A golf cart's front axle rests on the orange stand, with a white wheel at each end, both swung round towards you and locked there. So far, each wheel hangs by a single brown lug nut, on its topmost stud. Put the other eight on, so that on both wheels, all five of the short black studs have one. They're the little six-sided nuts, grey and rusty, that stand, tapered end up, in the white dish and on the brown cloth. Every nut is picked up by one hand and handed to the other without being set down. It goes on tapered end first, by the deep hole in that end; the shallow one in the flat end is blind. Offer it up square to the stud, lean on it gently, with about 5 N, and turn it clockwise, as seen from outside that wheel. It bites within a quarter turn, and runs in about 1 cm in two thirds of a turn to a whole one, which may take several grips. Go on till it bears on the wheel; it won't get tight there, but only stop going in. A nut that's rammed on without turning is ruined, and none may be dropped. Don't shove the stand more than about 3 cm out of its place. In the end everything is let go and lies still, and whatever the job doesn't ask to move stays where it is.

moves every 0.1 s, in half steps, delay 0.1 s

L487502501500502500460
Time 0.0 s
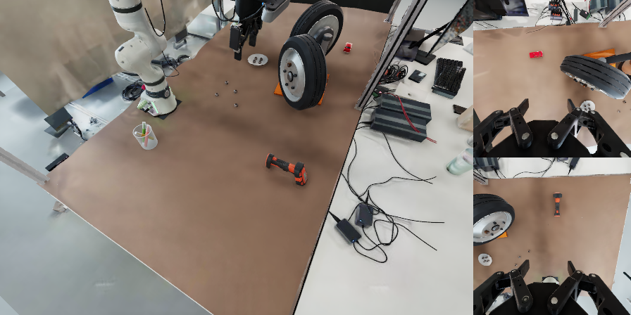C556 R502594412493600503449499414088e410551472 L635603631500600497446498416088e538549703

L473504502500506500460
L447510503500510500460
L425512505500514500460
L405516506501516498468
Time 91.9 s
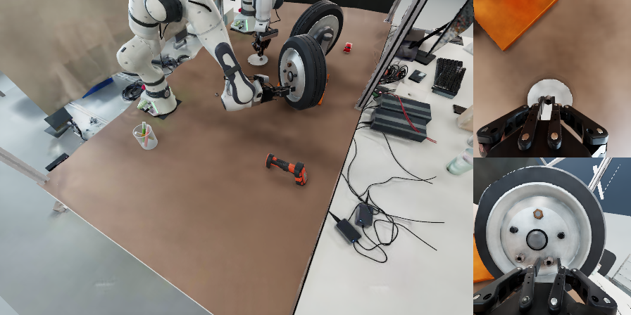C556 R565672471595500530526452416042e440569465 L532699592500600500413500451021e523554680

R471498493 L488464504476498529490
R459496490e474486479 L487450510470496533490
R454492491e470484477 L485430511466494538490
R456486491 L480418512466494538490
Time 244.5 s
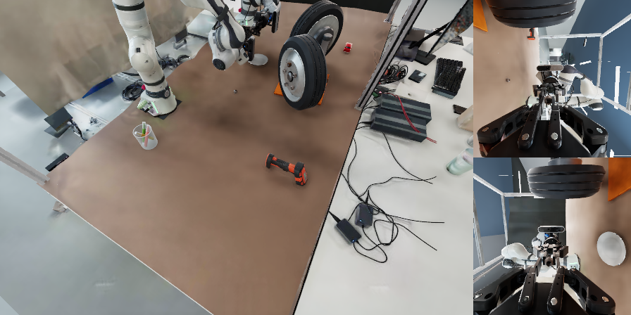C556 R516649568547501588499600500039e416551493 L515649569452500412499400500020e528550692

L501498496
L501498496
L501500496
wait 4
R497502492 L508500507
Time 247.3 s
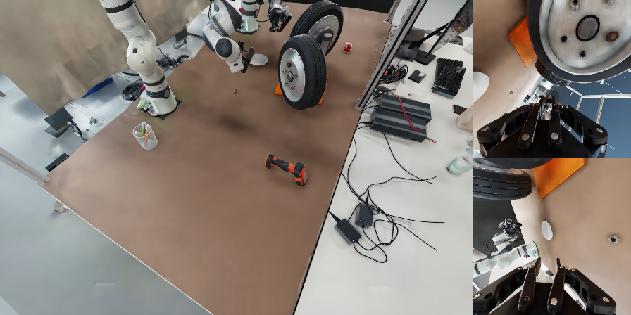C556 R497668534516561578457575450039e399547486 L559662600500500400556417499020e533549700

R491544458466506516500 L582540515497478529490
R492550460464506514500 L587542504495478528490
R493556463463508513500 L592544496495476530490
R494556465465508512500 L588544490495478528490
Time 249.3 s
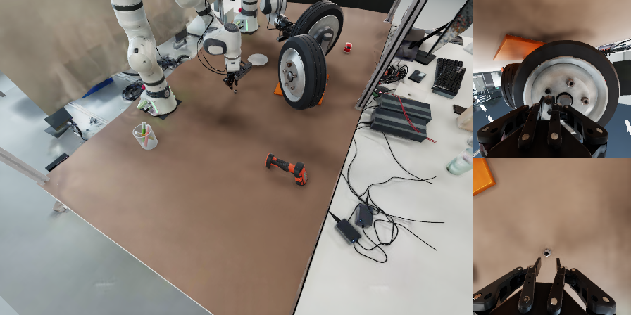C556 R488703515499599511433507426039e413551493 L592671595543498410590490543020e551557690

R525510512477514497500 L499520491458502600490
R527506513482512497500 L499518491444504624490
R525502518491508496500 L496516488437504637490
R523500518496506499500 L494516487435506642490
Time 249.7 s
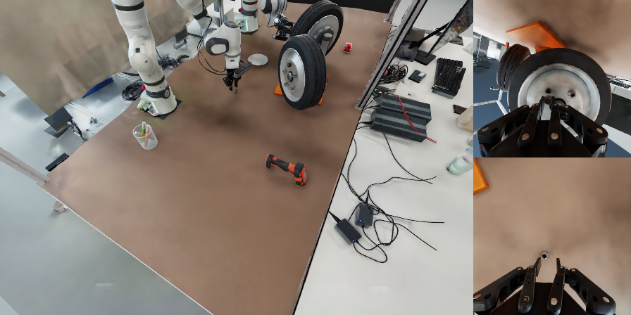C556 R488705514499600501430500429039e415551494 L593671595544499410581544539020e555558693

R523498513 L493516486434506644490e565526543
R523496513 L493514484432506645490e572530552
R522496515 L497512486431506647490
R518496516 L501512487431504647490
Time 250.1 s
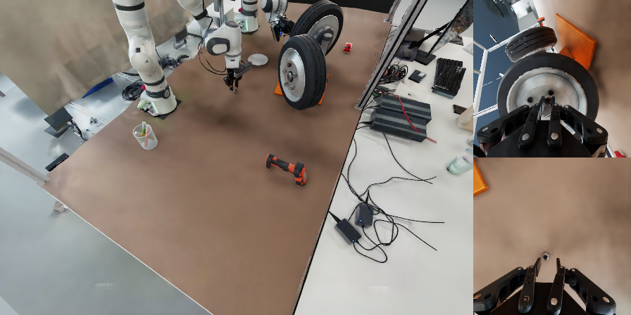C556 R490705515500600500429500430039e416552494 L592672596544500410527595513020e560559698

R511498511 L500510485429504646490
R504500506 L497508481429504646490e599566591
L495506481429504646490e609582610
L500502483427502647490
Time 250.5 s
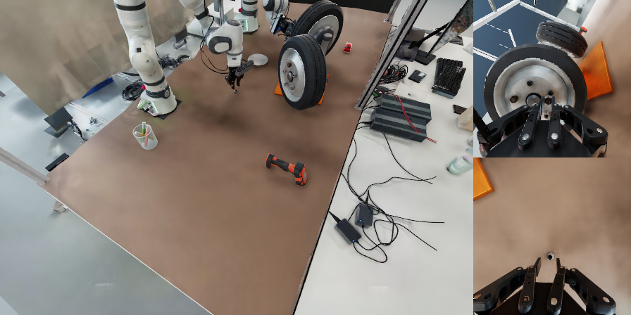C556 R492705517500600500428500430039e417552495 L592673596543501410455587480020e568563707

L507498483426500649490
L506496481445500605490
L504492480465502561490e563580574
L500492478480502529490e544558546
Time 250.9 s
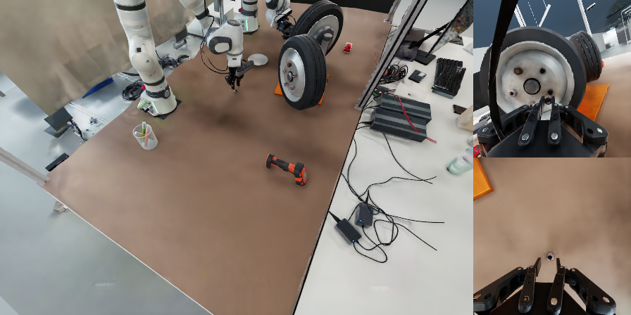C556 R492705517500600499428499430039e417552495 L592674597544502410415534459020e579573720

L498490478488504515490
L497490480493504508490
L497490480494506504490
L500492485
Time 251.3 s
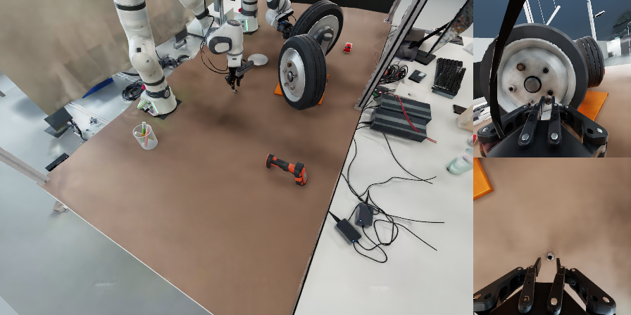C556 R492705517500600499428499430039e417552495 L592674595544501410413524458020e583578725

L501496492
hold
hold
hold
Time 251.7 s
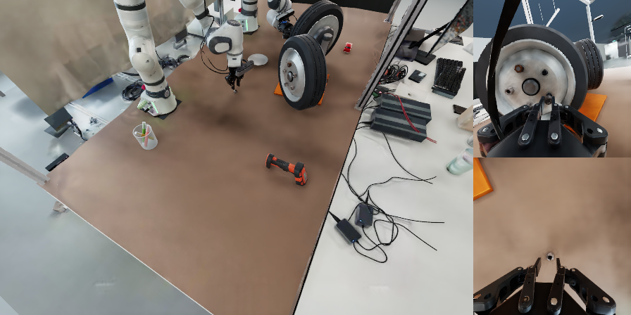C556 R492705517500600499428499430039e417552495 L592673593542500409412522459020e584579725

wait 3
R498510499 L502500494
R498520499 L504500489
R498522499 L505500487
R500528500 L504502489e511516504
R504530500 L502504490e512520507
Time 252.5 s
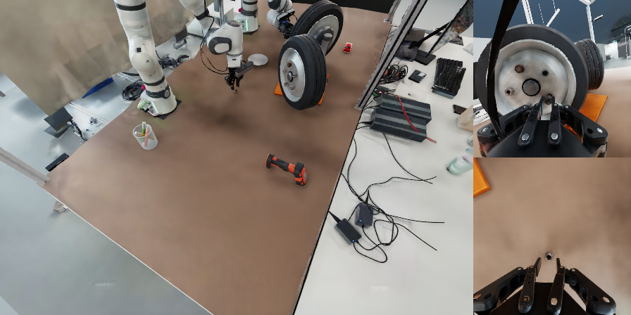C556 R491706516499600499428498430039e418552495 L593673593542499409412522459020e584580725

R506532500501498496500 L499504491503498499490
R510532502 L500504496
R510534502 L501502498
R510528502 L503504499e512522518
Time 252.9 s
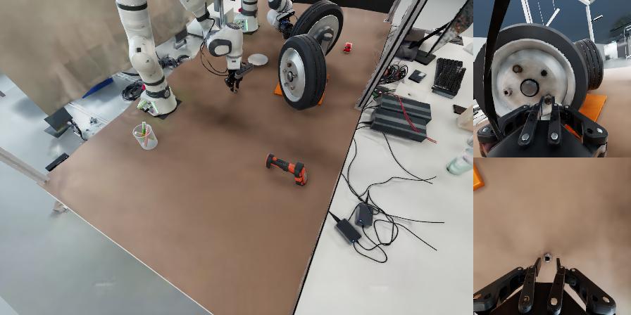C556 R490709516498600499428498430039e420553496 L592673592542500409411522459020e585581726

R510524502 L504502500e512524520
R510522502 L504502500
R512516503 L504502501
R512514503
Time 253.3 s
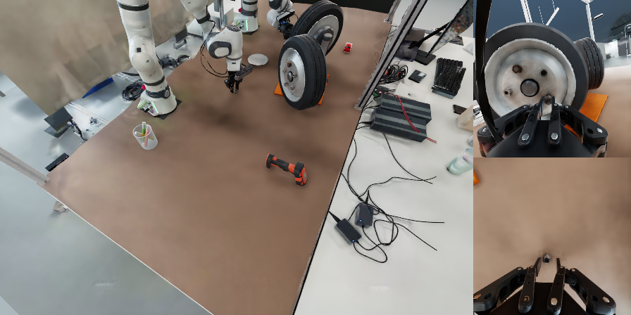C556 R490711516498600499428498430039e421554496 L593673592543500410412523459020e586583728

R512512503
R512512503
R512512503
R510510502
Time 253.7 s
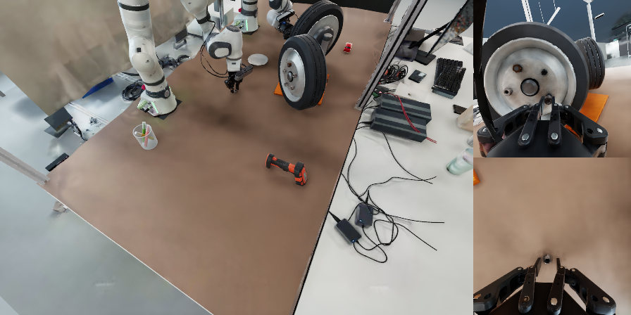C556 R490711516499600499428499430039e422554496 L593673592543500410412523458020e587585729

R506508500
R504504500
hold
hold
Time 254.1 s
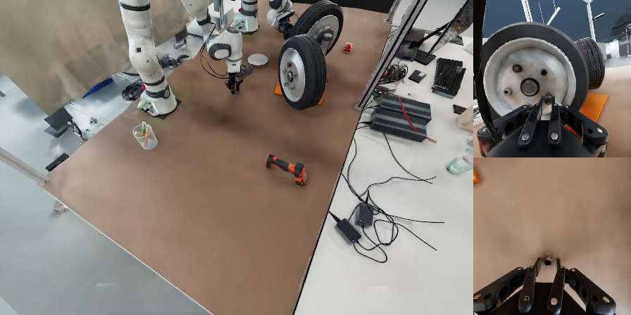C556 R491713517500600500429500430039e423555497 L593673592543500410412523458020e587585729

R503498499
hold
hold
hold
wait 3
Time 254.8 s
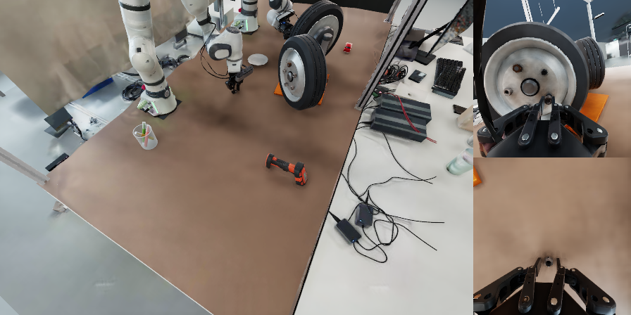C556 R491713516500600500429500430039e424555497 L593673592543500410412523458020e587584729

hold
hold
hold
hold
R500498500502500501460
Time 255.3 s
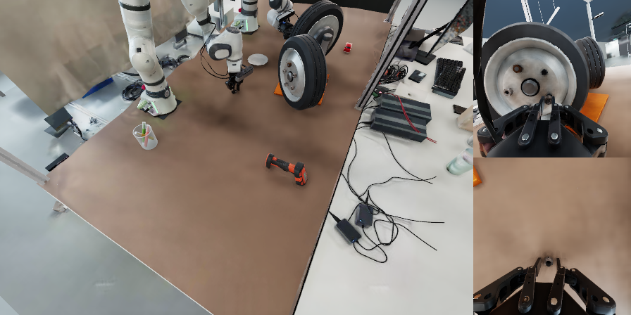C556 R491713516500600500429500430039e424555497 L593673592543500410412524458020e587584729

R500498500502502501460
R500498500502502501464
R498500499500502500474
R498500499500500500479
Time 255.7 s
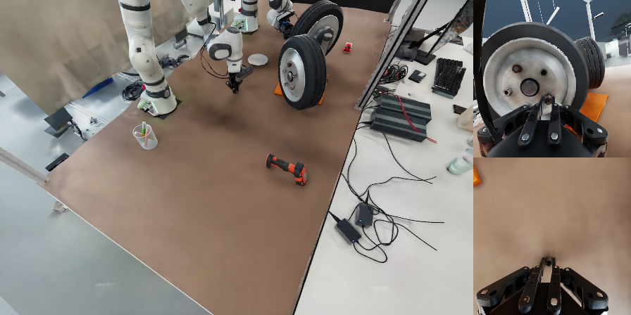C556 R491713516500600500429500430021e424555497 L593673592543500410412524458020e587584729

R498500499500500500479
R498500499500500500479
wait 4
R498492499 L502504494
R498484499 L505506487
R498466499 L505506487
R498454499 L507506488e514524501
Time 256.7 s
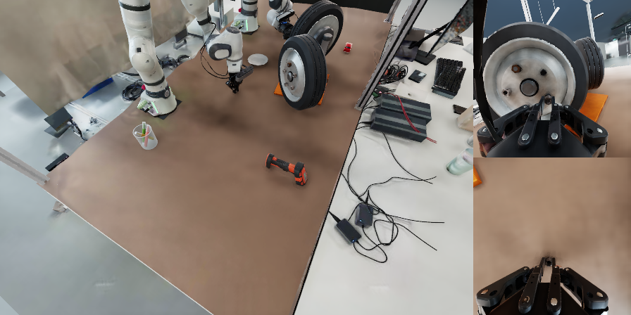C556 R492712516501600500429500430020e423555497 L593673591543500410412523459020e587584728

R496448500 L509506493e514526508
R494448500 L510506496
R492454499 L510506496
R490462498 L510506496
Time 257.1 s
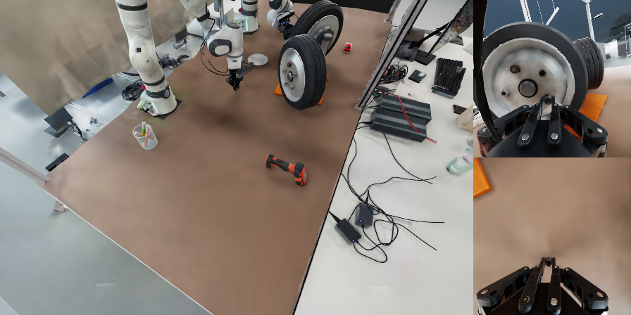C556 R493707517501600500429501430020e419553495 L592673591542500409412523459020e587584728

R490468498 L510504496
R488470497 L510504496e517536522
R488472497 L510504496e518538524
R488474497 L510504496
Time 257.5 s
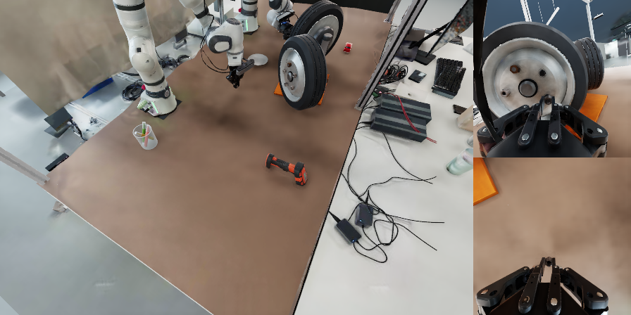C556 R493703517501600500429501430020e416552495 L592673591542500409412523459020e587584728

R488478497 L510504496
R488484497 L510504496
R488488497 L510504496
R488492497 L510504496
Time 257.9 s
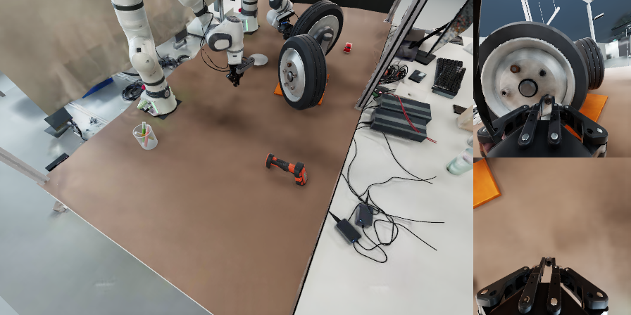C556 R493701517501600500429501430020e414551494 L592673591543500410412522458020e588586729

R488494497 L510504496
R488494497 L510504496
R492494499 L510504496
R496496500 L510504496
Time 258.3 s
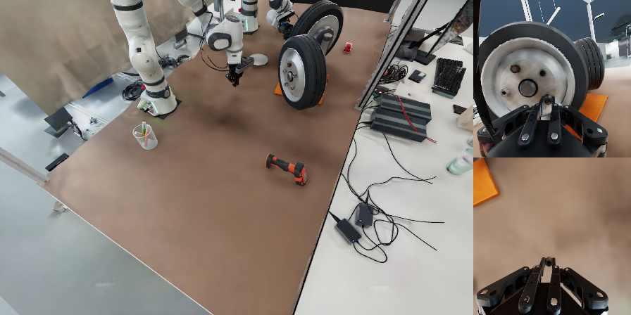C556 R492700516500600500429500430020e413551494 L592673591543500410412522458020e588586729

L510504496
L510504496
L510504496
L510504496
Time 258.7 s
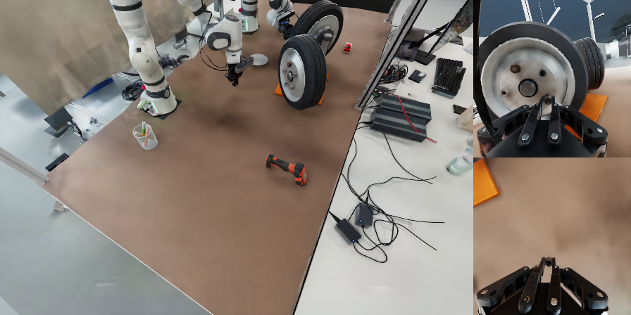C556 R491700516500600500429500430020e412550493 L592673591543500410412522458020e588586729

L506504500
L504502506
L503502508
L503500508
L500496506e511532532
L499496504e510530530
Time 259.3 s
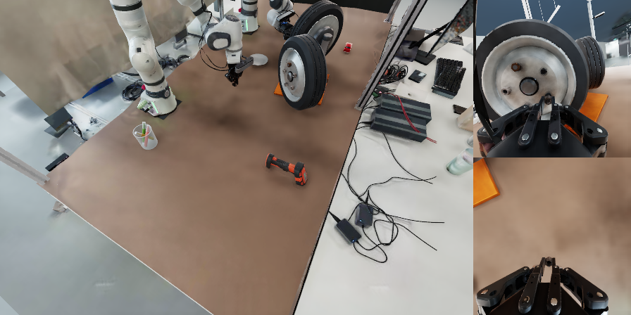C556 R491700516500600500429500430020e412550493 L593674591543502410412522458020e588586730

L497494503
L497490501
L496490500495502496490
L498490499
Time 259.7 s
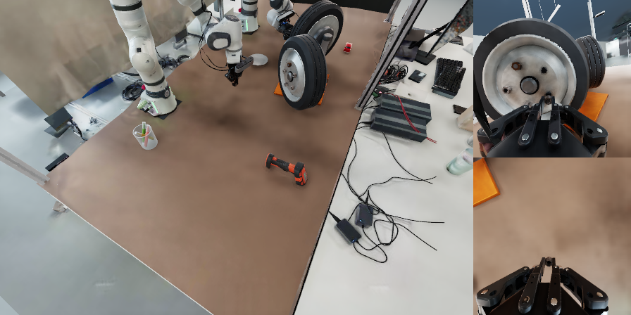C556 R491700516500600500429500430020e412550493 L593674592543501410412523458020e588588732

L498494499
hold
hold
hold
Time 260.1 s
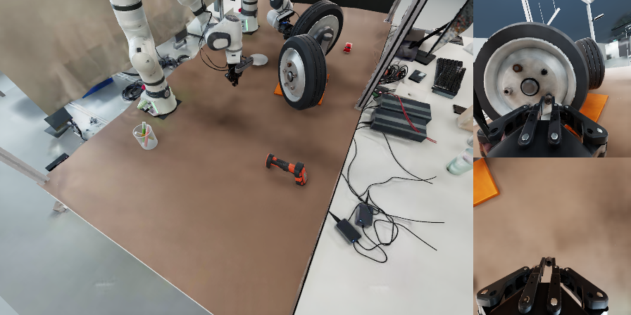C556 R491700516500600500429500430020e412550494 L593673592543500410412523458020e589590734

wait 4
L503502497
L506506491
L506506490
L504506491
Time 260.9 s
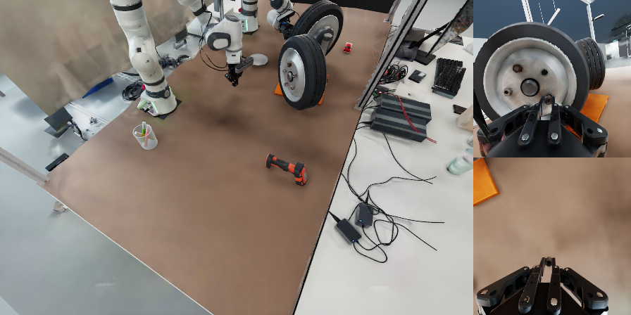C556 R491700516500600500429500430020e412550494 L593673592543499410412523458020e590591734

L501506492
L498506495
L500504496
L499504497e504508501
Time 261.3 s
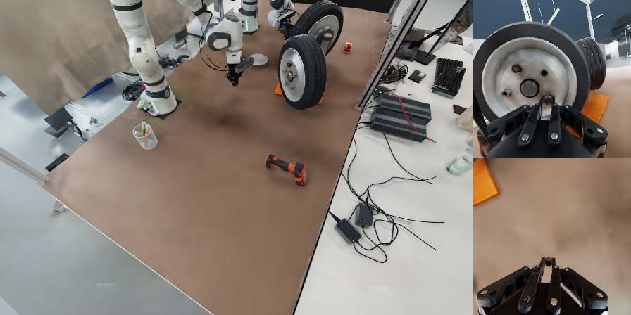C556 R491700516500600500429500430020e412550494 L594673591542499409412524459020e590591733

L501504498e503508503
L502504501
hold
hold
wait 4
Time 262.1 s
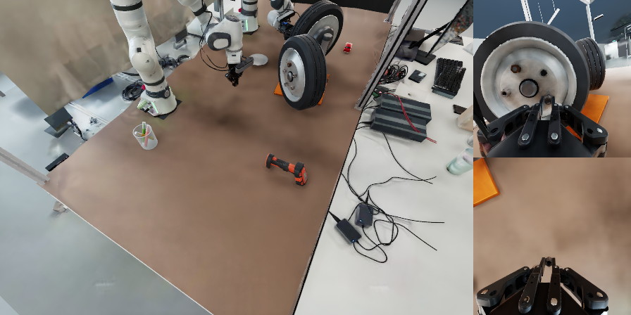C556 R491700516500600500429500430020e412550494 L594673590542499409412523459020e590591733

L502502501506500490490
L502500501513500477490
L500500500532500435490
L500500500549500399490e470430439
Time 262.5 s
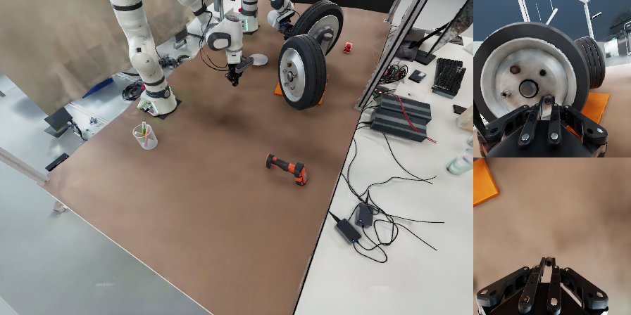C556 R491700516500600500429500430020e412550494 L594673590542499409414530459020e590591733

L501500498562500372490e458406415
L499500497567498357490
L497502501572498352490
L497502503573498348490
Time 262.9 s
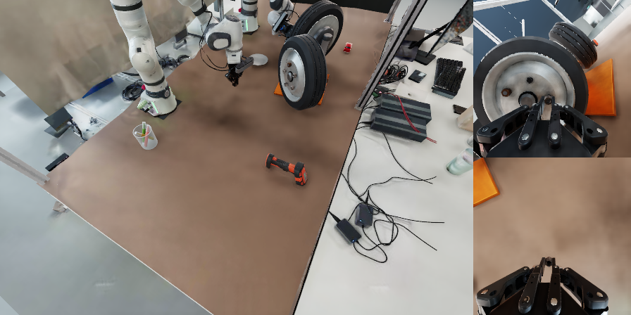C556 R491700516500600500429500430020e412550494 L594673590542498409449582474020e587585727

L496502505576498347490e423396394
L494504509578498346490e424410405
L493504512576498345490
L492504514576498347490
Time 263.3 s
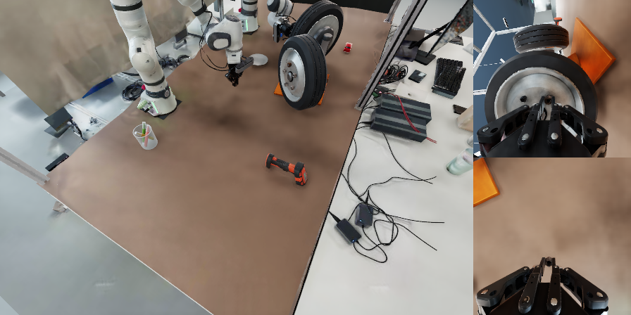C556 R491700516500600500429500430020e412550494 L594673590542498409521598508020e581574714

L492504516576496347490
L491504518576496347490e433446437
L492504520576496347490e437454447
L492504520576496347490
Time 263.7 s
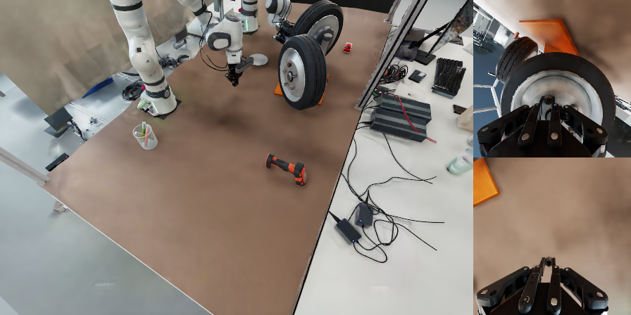C556 R491700516500600500429500430020e412550494 L594673589542498409580549536020e574568705

L492504520576496347490
L493504519574496346490
L493502519576496347490e449470465
L494504519576494347490e455474473
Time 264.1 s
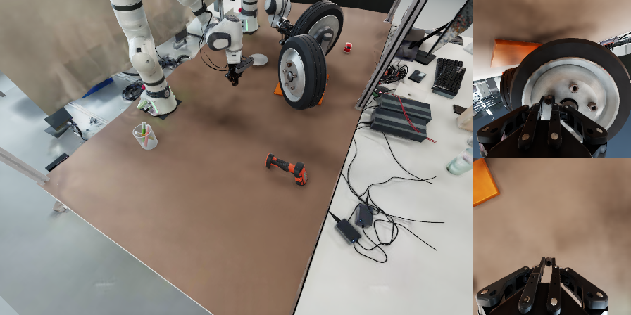C556 R491700516500600500429500430020e412550494 L594673589541498409586467539020e568565699

L494502519574494346490
L494502519574496346490
L495502517574496344490
L496502516574494344490
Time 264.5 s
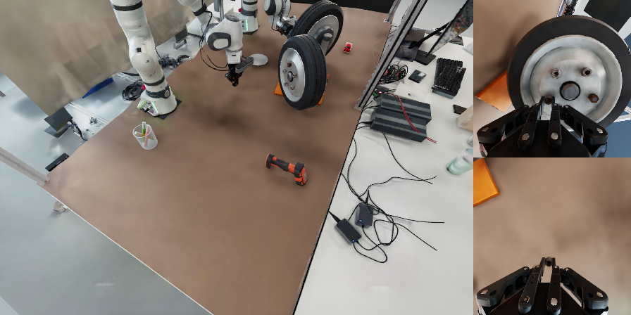C556 R491700516500600500429500430020e412550494 L594673589541498409536408518020e565563695

L496502516554494390490
L496502516533494433490e480488496
L496502516518496466490e488492504
L496502516512496481490
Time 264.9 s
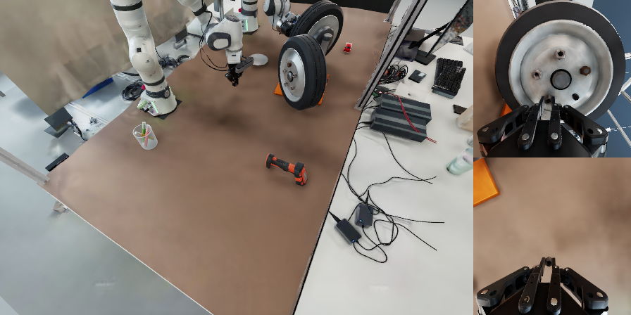C556 R491700516500600500429500430020e412550494 L595673588541499409485401494020e561562692

L500500500500500500490
L500500500500500500490
hold
hold
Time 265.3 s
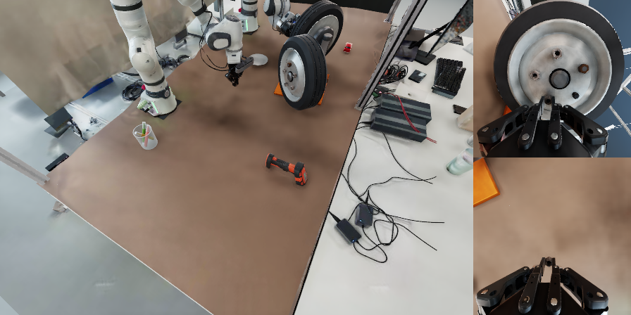C556 R491700516500600500429500430020e412550494 L595673588541499409481402493020e561562692

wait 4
L500500500501500498490e502500501
L500500500503500493490e502500501
L500500500509500482490e502500501
L501500498514500469490e502500501
L501500498519498458490e500500500
L503498499522498449490e500500500
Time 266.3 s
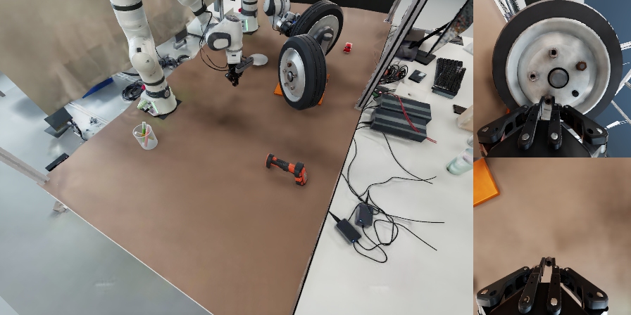C556 R491700516500600500429500430020e412550494 L595674588541499409473405489020e561562692

L503498497527498444490e500500500
L503498497529498438490e498500499
L503498497529496436490e498500499
L503498497529496436490e498498499
